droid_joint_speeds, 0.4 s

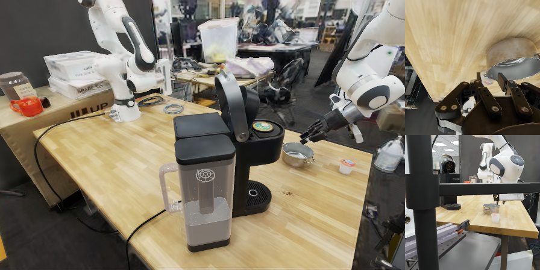R joints 9 40 -38 -124 105 127 -140, 563 -191 79, 58 34 -74, -50 87 0, 40. Camera 259 589 527, 69 -53 -50, -62 -78 -3

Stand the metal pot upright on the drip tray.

[0.00, 0.08, 0.04, 0.06, 0.07, 0.00, -0.01, 0.55]
